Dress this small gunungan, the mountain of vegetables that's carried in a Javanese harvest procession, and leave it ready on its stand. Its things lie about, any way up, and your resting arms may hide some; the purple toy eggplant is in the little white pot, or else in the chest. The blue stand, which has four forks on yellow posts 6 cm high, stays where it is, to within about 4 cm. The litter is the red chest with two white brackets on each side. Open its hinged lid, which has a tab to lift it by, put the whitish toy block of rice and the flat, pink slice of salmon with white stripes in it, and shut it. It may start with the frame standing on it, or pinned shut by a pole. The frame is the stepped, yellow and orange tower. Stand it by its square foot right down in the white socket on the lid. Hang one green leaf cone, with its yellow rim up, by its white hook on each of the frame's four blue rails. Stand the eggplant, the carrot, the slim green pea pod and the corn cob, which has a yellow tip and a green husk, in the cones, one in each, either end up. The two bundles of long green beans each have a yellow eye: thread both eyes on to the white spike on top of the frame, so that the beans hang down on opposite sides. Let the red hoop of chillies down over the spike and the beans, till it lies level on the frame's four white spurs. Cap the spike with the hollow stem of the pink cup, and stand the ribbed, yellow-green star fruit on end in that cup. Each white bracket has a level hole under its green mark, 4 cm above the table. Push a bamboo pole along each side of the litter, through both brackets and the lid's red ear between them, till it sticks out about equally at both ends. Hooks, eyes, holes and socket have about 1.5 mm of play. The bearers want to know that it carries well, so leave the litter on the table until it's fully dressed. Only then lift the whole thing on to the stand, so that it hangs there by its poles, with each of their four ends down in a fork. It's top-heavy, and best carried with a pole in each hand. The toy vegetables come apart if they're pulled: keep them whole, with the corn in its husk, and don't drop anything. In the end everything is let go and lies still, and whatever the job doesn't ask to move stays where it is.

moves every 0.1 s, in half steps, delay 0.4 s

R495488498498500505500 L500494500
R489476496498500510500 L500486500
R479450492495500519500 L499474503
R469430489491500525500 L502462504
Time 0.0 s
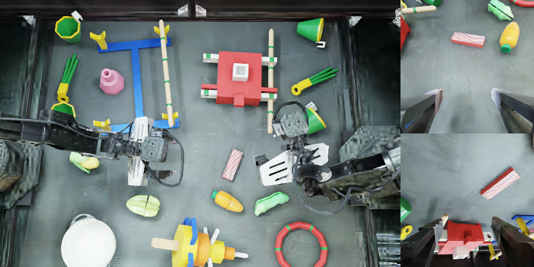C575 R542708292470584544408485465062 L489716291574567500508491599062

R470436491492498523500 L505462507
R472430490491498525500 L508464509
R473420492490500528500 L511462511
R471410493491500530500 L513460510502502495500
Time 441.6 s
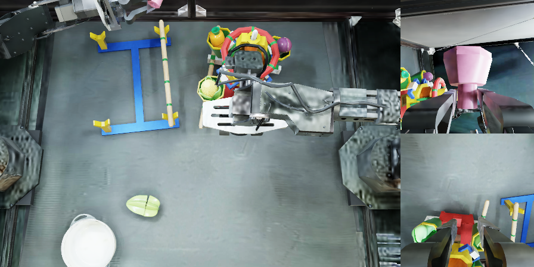C575 R520681299496599515400496496025 L485651358597496524500599517024

R503508501 L561442476546508487490
R503508501 L561446476546506487490
R502508499 L563452475546504485490
R504508498 L561460476546504485490
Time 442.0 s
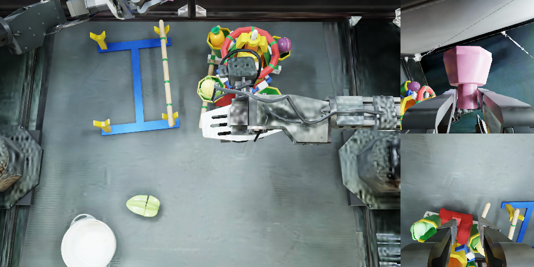C575 R521682298496598517400498490025 L492643356597487518506593536024

R504506498 L561466474546502485490
R504506498 L561472474545500483490
R502504499 L561478474545500483490
R502504499 L559486475545498483490
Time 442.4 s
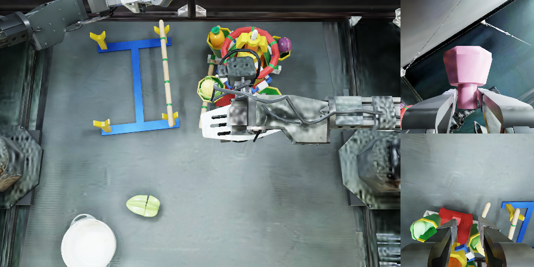C575 R521682298497598518401499490025 L503636352596475510514579560024

R502504499 L555490476544496481490
R502504499 L551496476542494482490
R502504499 L549500477541494480490
R502504499 L543502477541490480490
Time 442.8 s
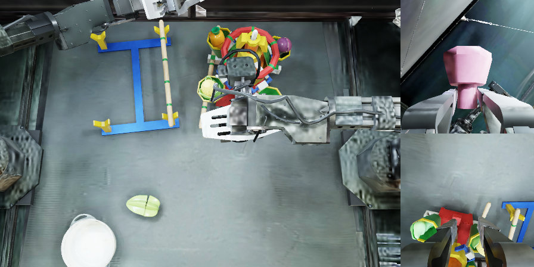C575 R521682298497598518401499490025 L512634349594467504519561577024

R502504499 L541504478541488478490
R502504499 L536506478540486476490
R502504499 L533506480538486477490
R504504498 L520500485524490485490
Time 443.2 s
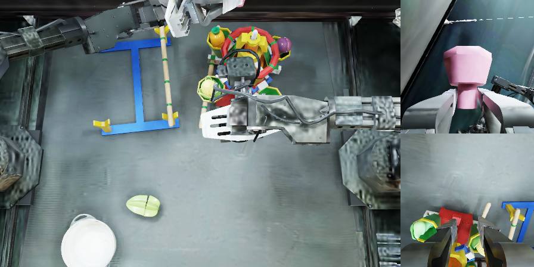C575 R521682298497598518401499489025 L522635346590457497520534592024

L514500487519492488490
L512502488520490487490
L512506488519490488490
L510504487513494490490
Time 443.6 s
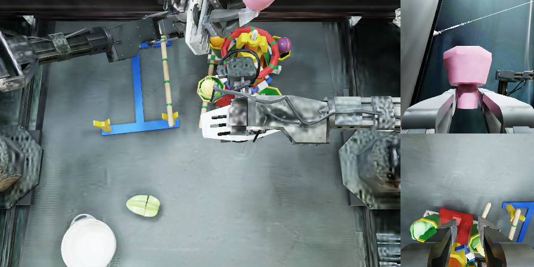C575 R521683298497598518401499489025 L528639343586448494514513598024

L505502491508496492490
L501500493507498495490
L502500490507498495490
L501496493507498495490
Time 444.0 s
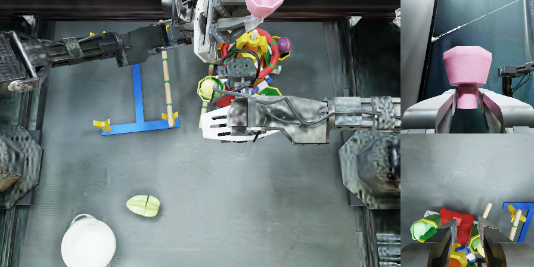C575 R521683298497598518401499489025 L530641343583445494510504599024

L501498491505500496490
L501498491
L499496494
L501492491
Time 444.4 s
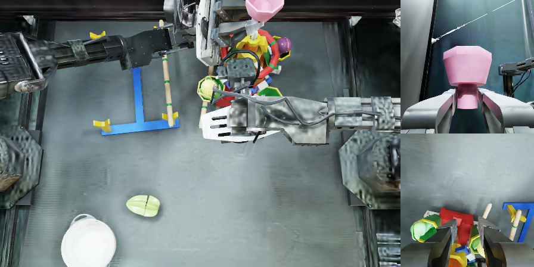C575 R521683298498598518401500489025 L530644343582444494508501600024

L499490494
L499490494
L501490491
L499488494
